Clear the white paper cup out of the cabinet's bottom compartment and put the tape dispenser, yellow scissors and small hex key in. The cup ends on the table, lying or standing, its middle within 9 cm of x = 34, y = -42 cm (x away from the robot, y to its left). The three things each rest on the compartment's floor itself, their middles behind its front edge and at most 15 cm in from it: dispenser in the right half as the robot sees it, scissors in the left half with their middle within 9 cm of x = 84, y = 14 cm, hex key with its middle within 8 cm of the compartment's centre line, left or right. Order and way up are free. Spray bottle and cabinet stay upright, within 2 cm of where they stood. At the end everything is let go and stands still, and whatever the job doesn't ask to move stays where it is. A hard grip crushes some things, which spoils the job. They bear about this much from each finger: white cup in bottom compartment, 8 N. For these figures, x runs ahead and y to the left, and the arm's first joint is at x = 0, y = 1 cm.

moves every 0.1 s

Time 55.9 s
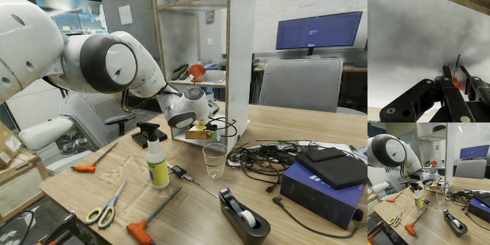C525 R517620455516582555404500527014e448512342

R493476484499516506500
R492474485498520508500
R491472484499523510500
R490471483500525511500
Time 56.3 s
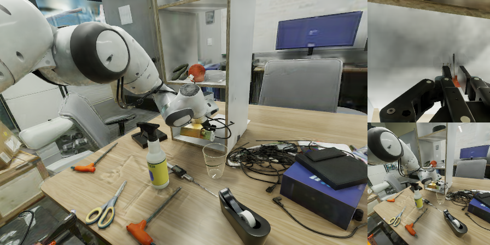C525 R517618453519584552409495541014e445509343

R489469479501525513500
R490468476502525515500
R490465471504524516500
R489462468505523518500
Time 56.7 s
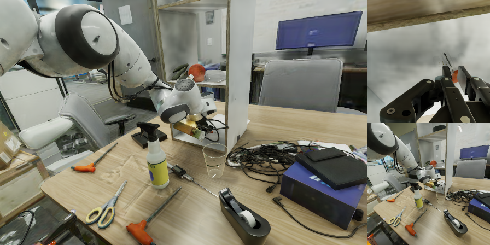C525 R515614449520585549425481563014e441502343

R488459463507522519500
R486456460508521519500
R486452455509519520500
R487448450508519520500
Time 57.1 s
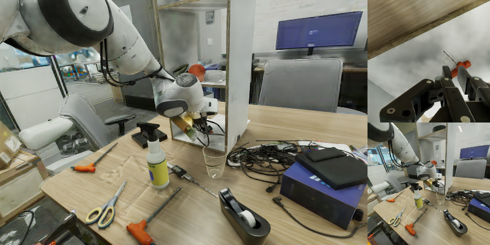C525 R514608443517584552442466574014e442492339

R492444445505519520540
R495442441501518521540
R497445439496518522540
R501448436491517521540
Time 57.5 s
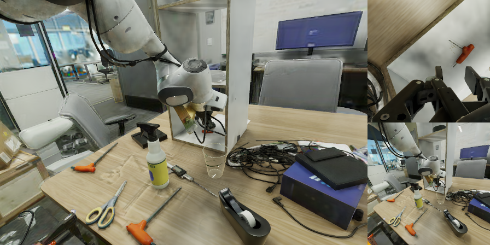C525 R518594428511585551467455583038e442477330

R504455437488516519540
R503462440486516516540
R499470451488513513534
R498477452488514511526
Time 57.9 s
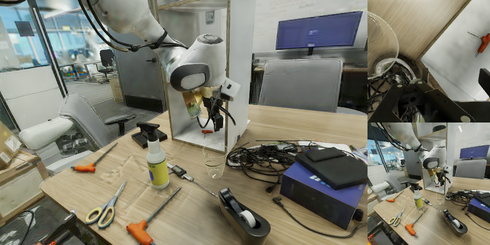C525 R523586415506592539483462591067e439470325

R498481451487515510518
R497483456489513509509
R495486454490515507500
R494488450490517506500
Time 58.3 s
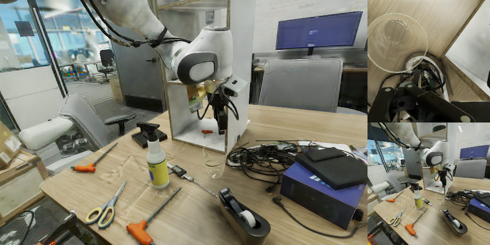C525 R527585402505597525500474597085e437468324

R491489455492515505500
R488493453492517504500
R486495450493519502500
R485495456494516502500
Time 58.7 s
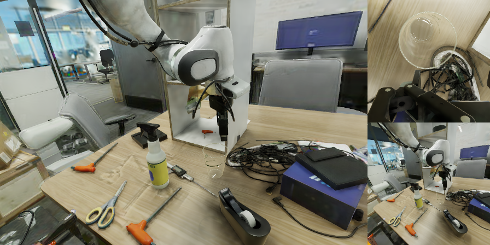C525 R528586392508598516514483598085e435466324

R485497455495518501500
R486499453495520499500
R488498460496517499500
R487501458496518498500
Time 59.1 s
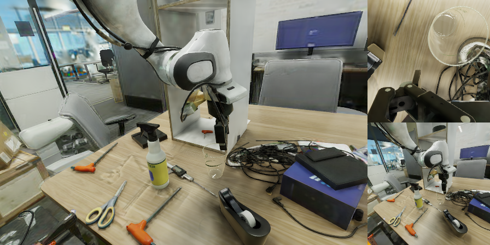C525 R527589379512599505531491595085e431465324

R488503456496520498500
R489501462497517498500
R491504459496518498500
R493506457495521497500
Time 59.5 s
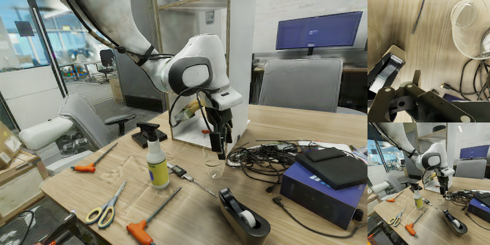C525 R526592369516599497546496588085e427464325

R495505464496517497500
R497508461495518496500
R499510458495520496500
R499508464496517497500
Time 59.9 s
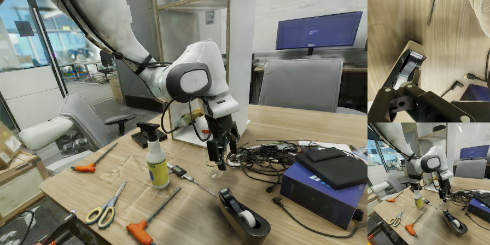C525 R527595359518598488561499579085e425466327

R501509460495519496500
R502509457494521495500
R500506464495517496500
R499507462494517496500
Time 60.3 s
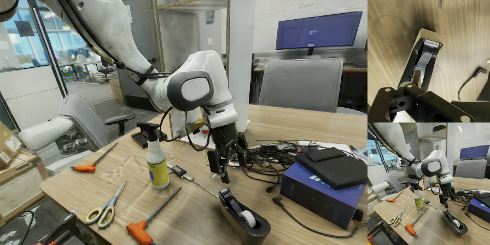C525 R529599349520595478573500568085e423470331

R498506463494518496500
R497505465495517497500
R496504466495516498500
R494502470495514498500
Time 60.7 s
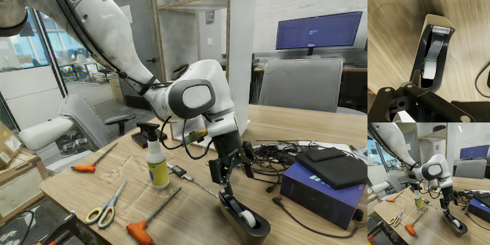C525 R531602340522593470582499558085e422475335

R493500473496513499500
R491499477496511500500
R490498482498509500500
R490497484498509501500
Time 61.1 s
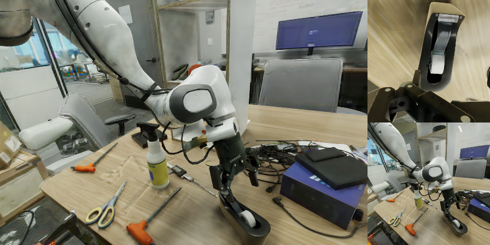C525 R531604335522591464586499551085e421478338

R490496484498508501500
R490496484498508501500
R491496484498508501500
R490495486499507501500
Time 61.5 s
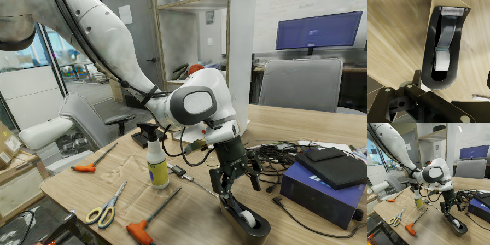C525 R531604333522590461588499548085e421479339

R490495490500506501500
R490494492500505502500
R489494494501504502500
R490493494501504503500
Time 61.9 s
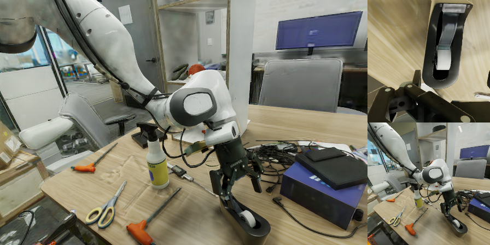C525 R531605332522589460589499546085e420480340

R490493494501504503500
R490494495501504503500
R491496498502502502500
R492498501502501502500
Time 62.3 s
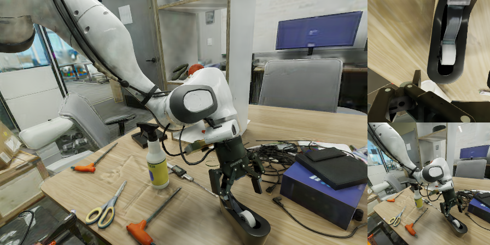C525 R530603330520589458590500544085e420480339

R493499502503501501500
R496500502
R498500502
hold
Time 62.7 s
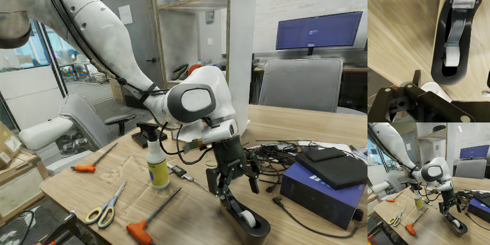C525 R528603330519590460590501543085e419478338

R501501501
R502501501
R503501500
R503501500
R503501500
R503501500
R503501500
R503501500
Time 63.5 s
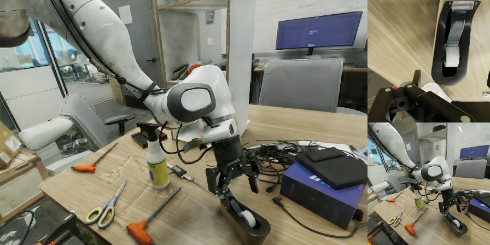C525 R528603330518590460591500542085e419478338

R503501500
R502501500
R502502499
R501502499
R501502499
R501502499
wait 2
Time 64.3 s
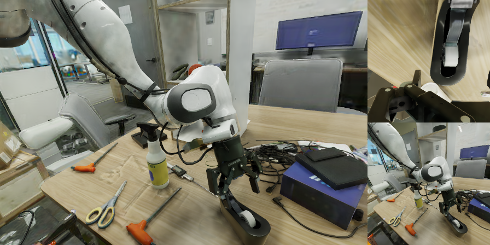C525 R529603330519590460590500543085e420478338

hold
hold
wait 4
R501509502
R502519503500499501500
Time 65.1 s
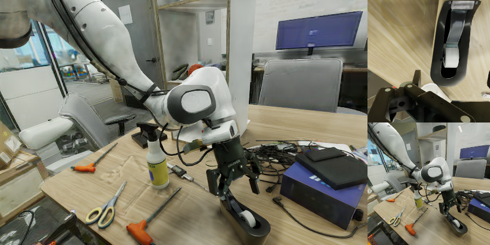C525 R528604330519590461590500543085e420479338

R502528501
R504530498
R505526497
R506522497
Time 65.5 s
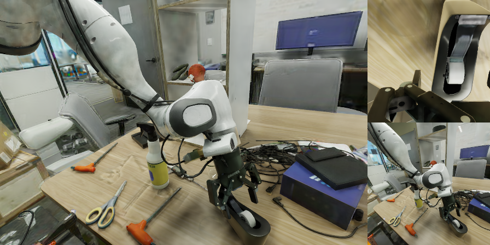C525 R528611330518590461590501544085e423482340

R505518499
R504515501
R504512501
R503508501
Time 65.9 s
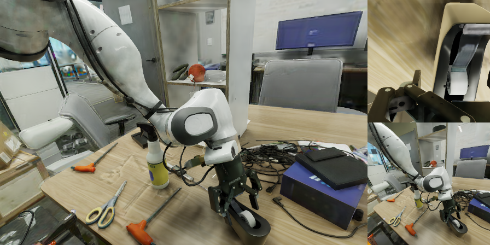C525 R529617329519590460590501544085e425485342

R503508501
R503508501
R503508501
R503507501
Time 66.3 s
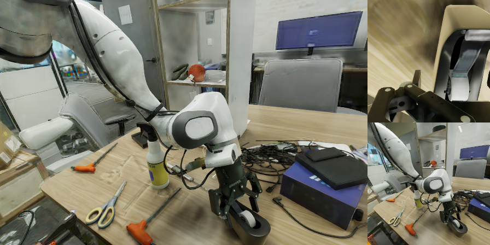C525 R529619329518590460590501544085e426487342

R502506501
R502504502
R502502502
R502501502500500500460
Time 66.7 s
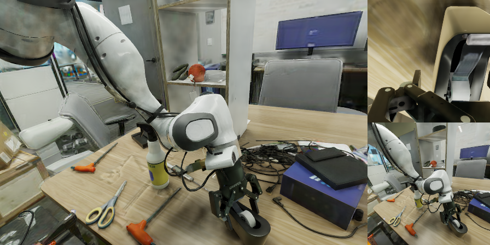C525 R529620329519590460590501544084e427488342

R502501502500500500460
R502501501500500500460
R501501501500500500460
R501501500500500500460
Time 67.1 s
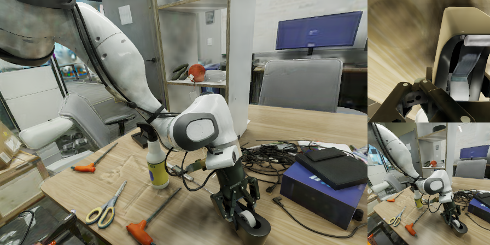C525 R529620329519590460590501544058e427488342

R501500501500500500460
R501500501500500500460
R501500501500500500460
R501500501
R501500501
R501500501
R501500500
R501500501
R501500501
R501500501
R501500501
R500490501500500501490
R500481501501500502490
R499470505505498507490
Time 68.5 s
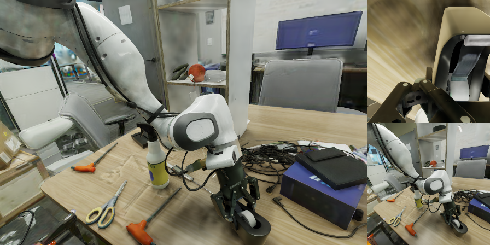C525 R530620329519590460590501544058e427488342

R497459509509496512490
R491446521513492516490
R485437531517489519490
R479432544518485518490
